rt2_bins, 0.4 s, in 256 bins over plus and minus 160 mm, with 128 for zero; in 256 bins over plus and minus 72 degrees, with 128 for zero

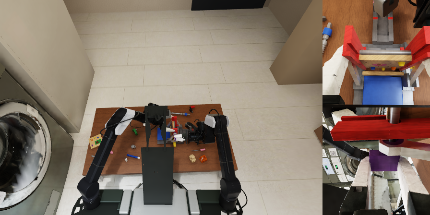R 313 -103 410, -2 100 -5, -2 -5 -100, 33. L 399 -81 438, 1 -88 -47, -100 -1 0, 92. Camera -175 -26 1455, 57 1 -82, 0 -100 -2

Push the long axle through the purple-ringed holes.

0 131 128 128 128 130 128 255 128 128 128 128 128 128 127
